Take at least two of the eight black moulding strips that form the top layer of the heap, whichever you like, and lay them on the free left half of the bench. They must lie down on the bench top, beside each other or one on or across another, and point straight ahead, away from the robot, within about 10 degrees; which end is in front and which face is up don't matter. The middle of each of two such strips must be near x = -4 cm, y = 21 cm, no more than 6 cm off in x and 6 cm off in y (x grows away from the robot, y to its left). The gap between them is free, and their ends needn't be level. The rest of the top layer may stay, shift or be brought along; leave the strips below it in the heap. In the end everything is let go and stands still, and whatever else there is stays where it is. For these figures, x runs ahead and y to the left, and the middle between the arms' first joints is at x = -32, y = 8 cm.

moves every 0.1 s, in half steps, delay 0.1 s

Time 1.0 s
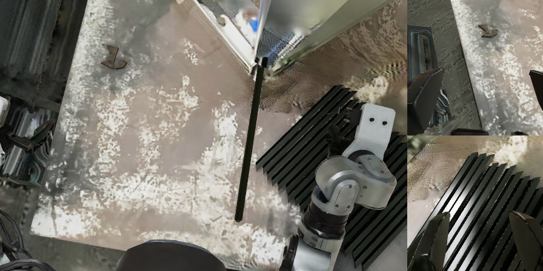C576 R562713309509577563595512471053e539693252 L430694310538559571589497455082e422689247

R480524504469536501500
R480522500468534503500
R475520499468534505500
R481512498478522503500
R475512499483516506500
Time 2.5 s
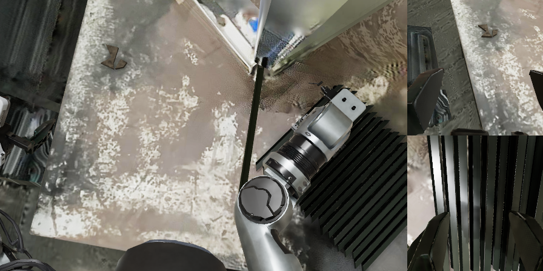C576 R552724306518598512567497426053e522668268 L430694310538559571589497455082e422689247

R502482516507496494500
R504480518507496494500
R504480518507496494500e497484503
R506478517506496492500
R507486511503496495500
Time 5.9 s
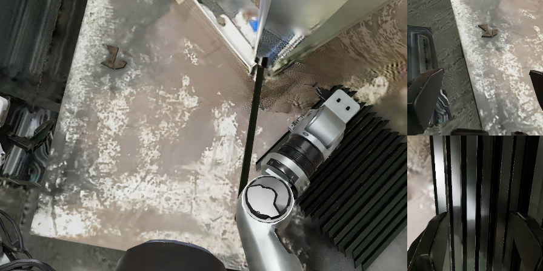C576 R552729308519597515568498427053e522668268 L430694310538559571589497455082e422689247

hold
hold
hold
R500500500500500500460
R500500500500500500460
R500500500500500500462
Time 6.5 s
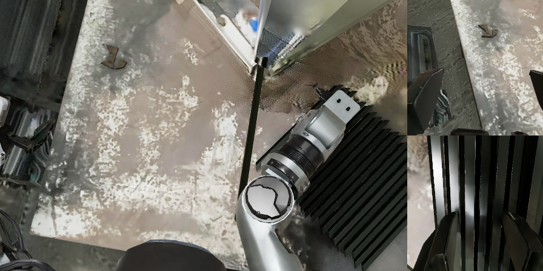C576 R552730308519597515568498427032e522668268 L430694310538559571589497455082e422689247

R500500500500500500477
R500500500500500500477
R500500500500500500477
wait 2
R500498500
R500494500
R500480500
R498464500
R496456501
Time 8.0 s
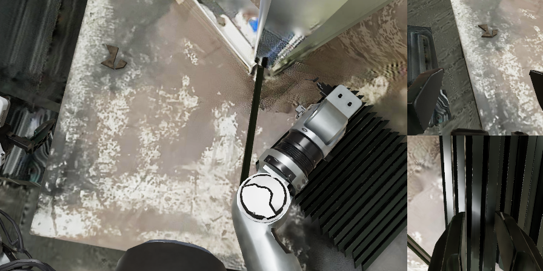C576 R551723308518597515568498426025e520665269 L430694310538559571589497455082e422689247

R500492502
R499494504
R501494504
hold
hold
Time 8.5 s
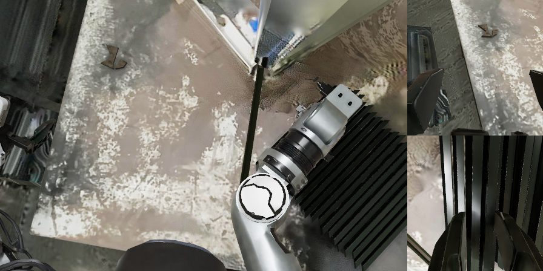C576 R551722308519597515568498427025e520665269 L430694310538559571589497455082e422689247

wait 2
R481498498502496500490
R462496494502490500490
R431494487500484500490
R416492484500480498490
R400492482500474498490
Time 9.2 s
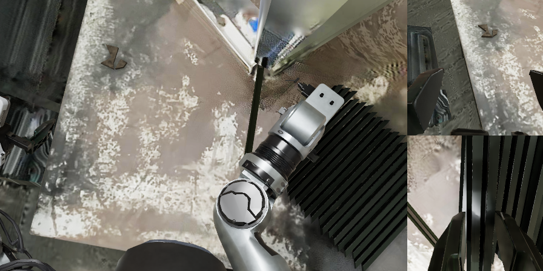C576 R541722307518597517574498433025e513665266 L430694310538559571589497455082e422689247

R393494479500472500490
R389498480500472500490
R389498482500474500490e441486456
R383506479498472500490e447486456
R383512479498472502490
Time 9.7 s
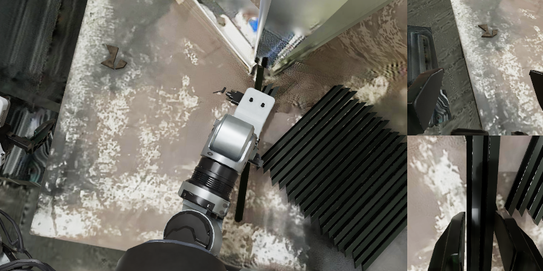C576 R515719304514596522588498453025e497665257 L430694310538559571589497455082e422689247

R382522475497472503490
R376520479497472503490
R379524480497472503490
R383528481497472505490
R397536480497476505490
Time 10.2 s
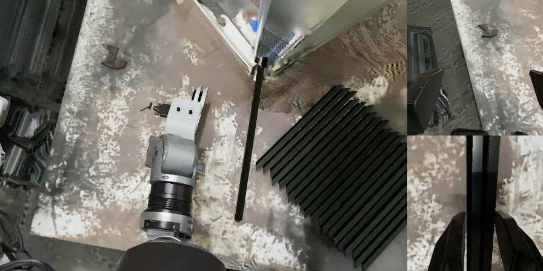C576 R489722300510596524597496475025e490664250 L430694310538559571589497455082e422689247

R412540483497478505490
R440544487497488503490
R459544489497494503490
R478534493
R488528492
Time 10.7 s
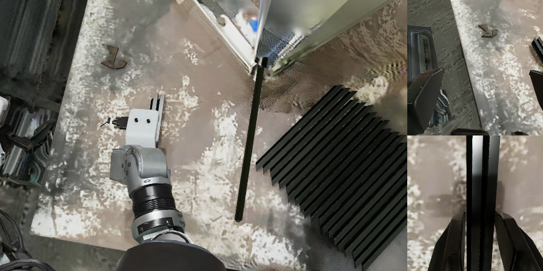C576 R475729299507597525599497487025e491666251 L430694310538559571589497455082e422689247

R494518493
R499512494
R501508496
R501508494
R501508494
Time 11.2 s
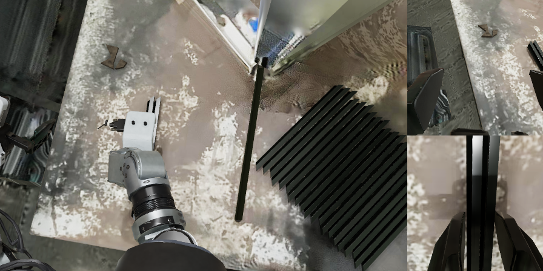C576 R473731298505597525599498487025e492667251 L430694310538559571589497455082e422689247

R501508494
R499506494
R499504496
R500504498
hold
hold
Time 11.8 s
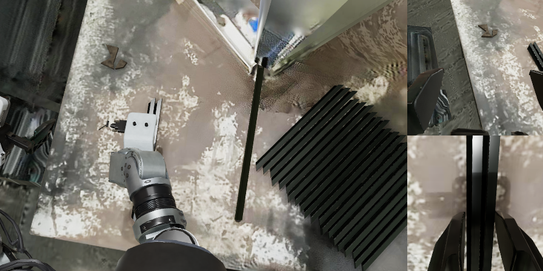C576 R473732298505597524599498486025e492667251 L430694310538559571589497455082e422689247

hold
hold
R500500500500500500534
R500500500500500500534
R500500500500500500527
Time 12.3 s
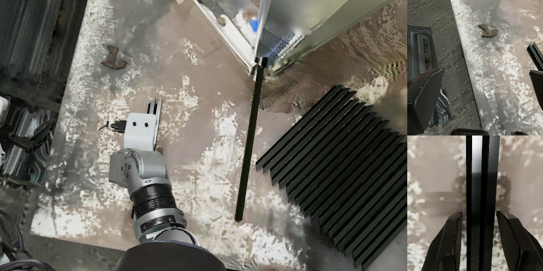C576 R473732298505597524599498486040e492667251 L430694310538559571589497455082e422689247

R500500500500500500507
hold
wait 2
R500490500
R500480500
R504454499
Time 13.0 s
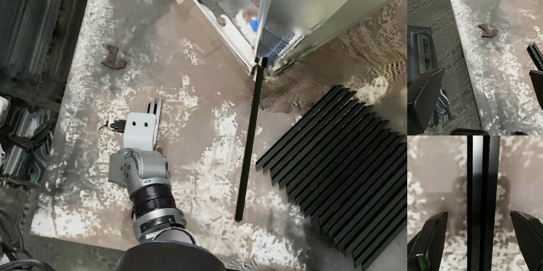C576 R473731298505597525599498487057e492667251 L430694310538559571589497455082e422689247

R505438495
R519424492
R532424487
R526452488
R514482491
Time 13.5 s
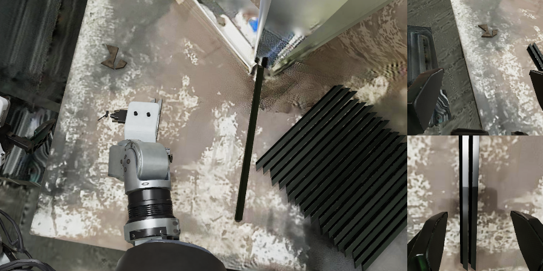C576 R477716298506597525599498487057e488661248 L430694310538559571589497455082e422689247

R506496499
R503494503
R503496503
R503496505
R503496505
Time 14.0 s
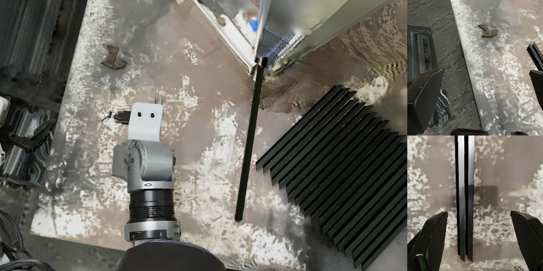C576 R477716297505597523599498486057e488660247 L430694310538559571589497455082e422689247

hold
hold
hold
hold
hold
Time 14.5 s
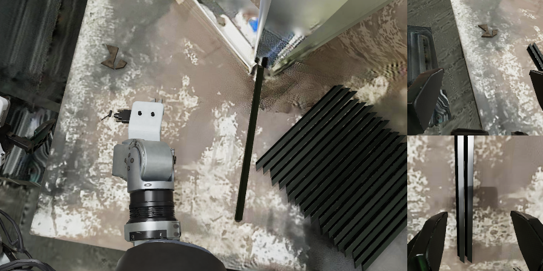C576 R478715297505597524599498487057e488660247 L430694310538559571589497455082e422689247

hold
hold
hold
hold
hold
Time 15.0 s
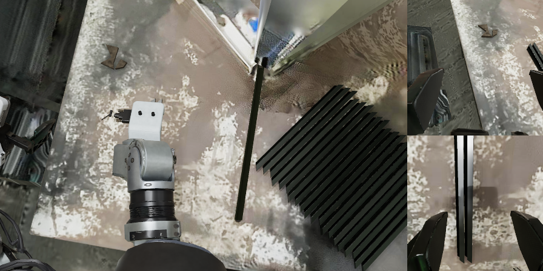C576 R478715297505597524599498486057e488660247 L430694310538559571589497455082e422689247

hold
hold
hold
hold
hold
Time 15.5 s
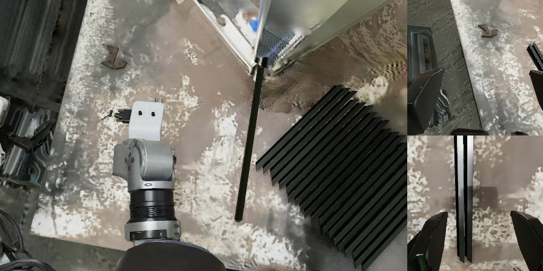C576 R478715297505597524599498486057e488660247 L430694310538559571589497455082e422689247

done
